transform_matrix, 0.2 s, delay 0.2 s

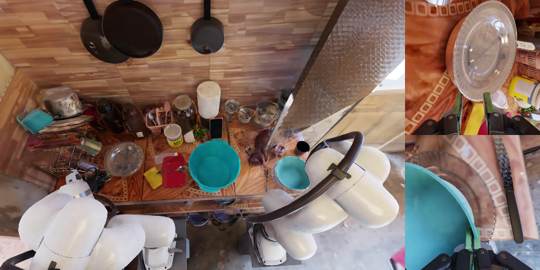R 251 -553 86, 11 34 -94, -27 -89 -35, 5. L 301 545 132, 61 -29 -74, 66 -32 68, 32. Camera -91 28 1210, 49 0 -87, -5 -100 -2
right matrix: 0.956 -0.274 0.106 0.251 -0.294 -0.894 0.337 -0.553 0.002 -0.354 -0.935 0.086; gripper: 0.005
left matrix: 0.432 0.664 0.611 0.301 0.902 -0.319 -0.291 0.545 0.001 0.677 -0.736 0.132; gripper: 0.032

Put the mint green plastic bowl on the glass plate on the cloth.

right matrix: 0.963 -0.244 0.117 0.257 -0.269 -0.910 0.315 -0.556 0.030 -0.334 -0.942 0.076; gripper: 0.000
left matrix: 0.432 0.663 0.611 0.301 0.902 -0.319 -0.292 0.545 0.001 0.677 -0.736 0.132
